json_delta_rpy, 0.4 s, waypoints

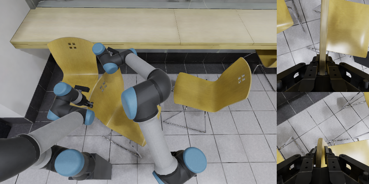R 681 131 98, 28 -25 -93, -57 -82 4, 14. L 363 294 74, 13 -22 -97, -30 -94 17, 11. Camera -81 -11 988, 51 -3 -86, -2 -100 2

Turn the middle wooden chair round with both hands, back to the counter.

{"right": {"position": {"x": -0.8, "y": -172.5, "z": 14.7}, "rotation": {"roll": -0.2, "pitch": -0.3, "yaw": -28.3}, "grip": 0.04}, "left": {"position": {"x": 113.7, "y": -44.7, "z": 4.0}, "rotation": {"roll": -0.2, "pitch": -0.4, "yaw": -27.5}, "grip": 0.01}}
